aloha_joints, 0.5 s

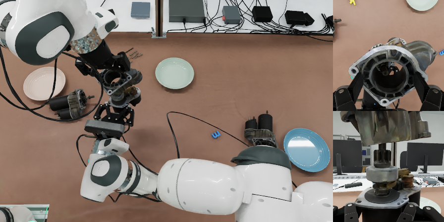R joints 84 56 -9 -73 -86 96 129, 421 144 227, 99 -16 0, -16 -99 0, 63. L joints -27 -7 -12 -116 -8 118 -38, 416 144 371, 8 -16 -98, 0 -99 16, 79. Camera -2 -4 951, 46 -3 -89, -1 -100 3
[-0.466, -0.130, -0.217, -2.032, -0.132, 2.057, -0.656, 0.89, 1.461, 0.984, -0.149, -1.278, -1.499, 1.681, 2.248, 0.71]

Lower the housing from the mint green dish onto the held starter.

[-0.465, -0.163, -0.217, -2.073, -0.135, 2.077, -0.674, 0.75, 1.459, 0.975, -0.146, -1.287, -1.495, 1.684, 2.250, 0.26]
